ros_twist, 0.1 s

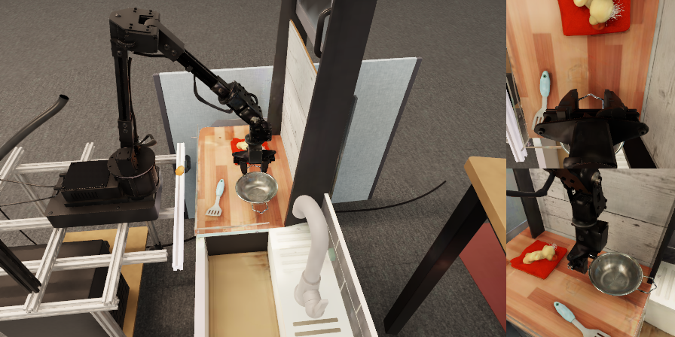R 266 14 67, 0 1 -100, 100 -3 0, 36. Camera 197 -549 628, 8 71 -70, 99 -11 1

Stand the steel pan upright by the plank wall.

twist: {linear: {x: 0.075, y: 0.050, z: -0.031}, angular: {x: 0.00, y: 0.00, z: 0.15}}
gripper: {position: 0.000}
